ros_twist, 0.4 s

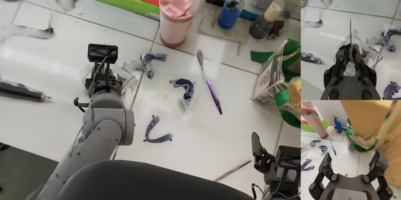R 353 -241 172, 95 14 -29, 15 -99 0, 121. L 399 209 49, 59 34 -73, 28 -94 -21, 4. Camera 187 16 1004, 18 6 -98, 29 -96 0

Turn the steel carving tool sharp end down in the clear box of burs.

right_twist: {linear: {x: 0.000, y: 0.000, z: 0.000}, angular: {x: 0.00, y: 0.00, z: 0.00}}
right_gripper: {position: 0.121}
left_twist: {linear: {x: 0.003, y: 0.001, z: 0.013}, angular: {x: 0.00, y: 0.00, z: 0.00}}
left_gripper: {position: 0.000}
